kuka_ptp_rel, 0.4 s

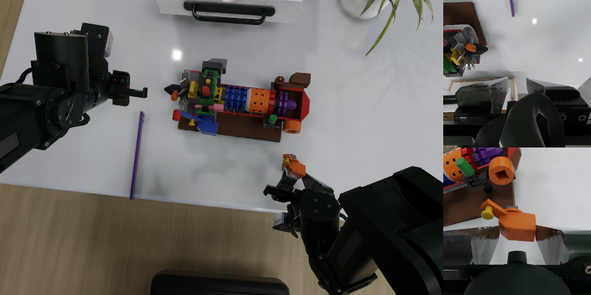R joints 24 133 22 72 14 -147, 330 -141 88, 76 12 -64, -13 -94 -33, 44. L joints -2 109 63 -7 0 2, 462 239 213, 56 -3 -83, 8 100 3, 29. Camera 207 12 773, 24 2 -97, 7 -100 0

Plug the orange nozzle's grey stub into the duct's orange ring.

R: PTP_REL {A1 2.91, A2 6.82, A3 6.21, A4 7.85, A5 7.99, A6 -15.98}
R: GRIP(0.0)
L: GRIP(30.0)
